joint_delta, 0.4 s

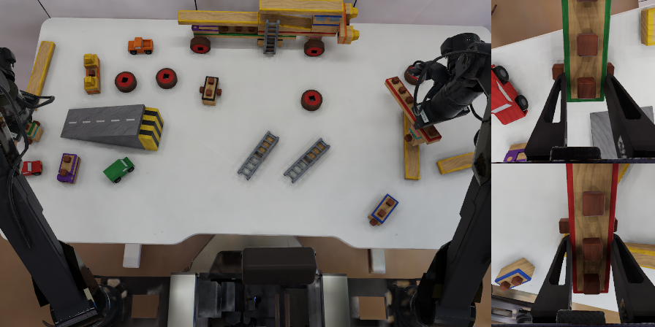R joints -6 131 -100 60 4 -25, 381 -362 98, -1 5 -100, 32 -95 -5, 31. L joints 23 137 -97 40 12 -52, 390 536 51, 6 24 -97, 97 -25 -1, 31. Camera -1 33 954, 32 0 -95, 0 -100 0

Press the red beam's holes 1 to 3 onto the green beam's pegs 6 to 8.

R591504511521474580469 L500500500500500500469
